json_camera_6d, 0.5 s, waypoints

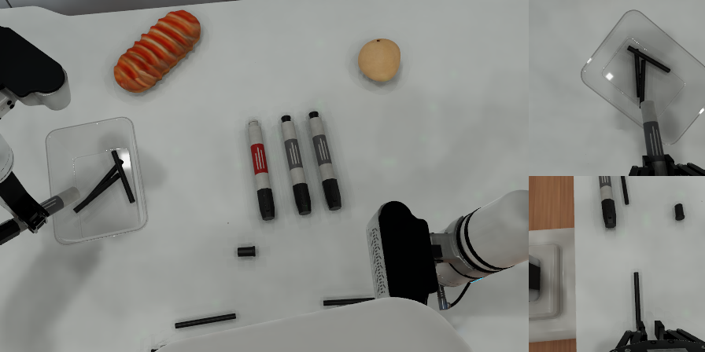R 149 137 732, -26 37 89, -7 -93 37, 16. L -277 48 701, -6 44 90, 80 56 -22, 19. Camera 774, 0 -37 -93
{"right": {"position": [0.149, 0.137, 0.732], "rotation": [-0.963, -0.035, -0.268, -0.068, -0.927, 0.369], "gripper": 0.016}, "left": {"position": [-0.277, 0.048, 0.701], "rotation": [0.603, -0.700, 0.382, 0.795, 0.565, -0.221], "gripper": 0.019}}

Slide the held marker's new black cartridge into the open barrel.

{"right": {"position": [0.163, 0.142, 0.730], "rotation": [-0.963, -0.036, -0.267, -0.068, -0.927, 0.368], "gripper": 0.015}, "left": {"position": [-0.274, 0.047, 0.701], "rotation": [0.605, -0.681, 0.412, 0.792, 0.567, -0.226], "gripper": 0.000}}
